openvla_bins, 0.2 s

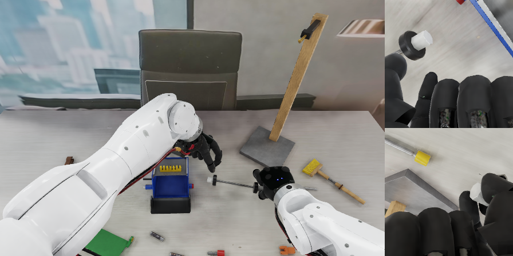R 205 181 710, -31 53 79, -25 75 -61, 12, tips -11 -135 189, -5 -154 187, -19 -117 104, -8 -115 99, 5 -116 88. L 62 124 729, 38 92 3, 15 -9 98, 28, tips -20 137 199, -14 168 193, -13 122 113, 1 121 103, 13 122 90. Camera 695, 0 -69 -73

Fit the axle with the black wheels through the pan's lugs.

128 128 128 128 128 128 0 128 128 128 128 128 128 128 128 128 128 128 128 128 128 128 125 133 129 128 129 128 85 128 128 128 128 128 128 128 128 128 128 128 128 128 128 128
